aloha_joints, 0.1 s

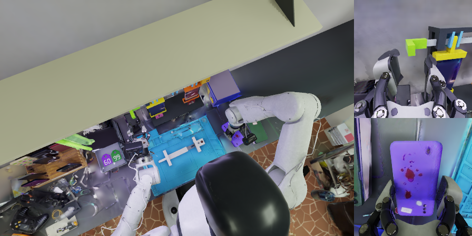R joints 42 -64 -84 -109 -120 -14 -38, 265 -304 39, -32 -4 -95, -12 99 0, 79. L joints 81 -49 -56 -124 60 36 7, 472 165 314, 95 -18 26, -19 -98 0, 40. Camera 190 89 1228, 24 -11 -96, -41 -91 0
[1.406, -0.859, -0.975, -2.172, 1.055, 0.622, 0.115, 0.33, 0.741, -1.109, -1.461, -1.905, -2.098, -0.243, -0.662, 0.66]

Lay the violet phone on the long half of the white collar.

[1.406, -0.859, -0.975, -2.172, 1.055, 0.622, 0.115, 0.34, 0.819, -1.107, -1.472, -1.942, -2.091, -0.248, -0.693, 0.52]
